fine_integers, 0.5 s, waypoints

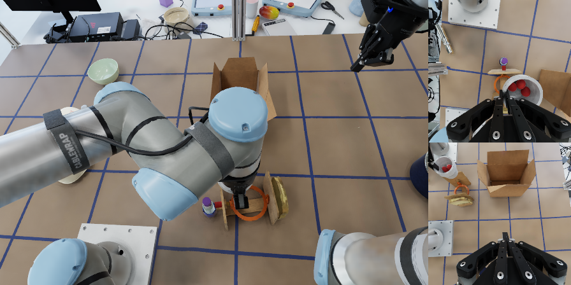R 486 -301 312, 1 26 -97, 100 -3 0, 0. L 185 -2 217, 0 1 -100, 99 15 0, 8. Camera 1 -2 775, 49 10 -87, 6 -100 -8
48617,-30113,31168,-21098,-20573,-2747,27,18486,-229,21671,-20470,-23746,-31,828

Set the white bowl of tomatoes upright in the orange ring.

48612,-30116,31152,-21097,-20576,-2740,0,17300,-2456,21222,-20461,-23780,-34,0
